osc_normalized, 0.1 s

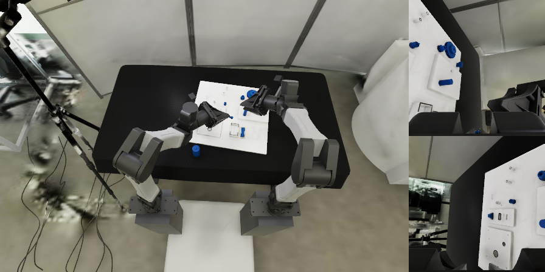R 381 -126 180, 57 69 -45, -1 -54 -84, 30. L 345 -52 159, 62 -75 -23, -3 -31 95, 6. Camera -175 28 955, 47 2 -88, 2 -100 -1

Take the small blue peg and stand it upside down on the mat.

[0.029, -0.018, -0.037, -0.176, -0.015, 0.049, 0.20, -0.036, 0.004, -0.045, 0.141, -0.080, -0.080, 1.00]
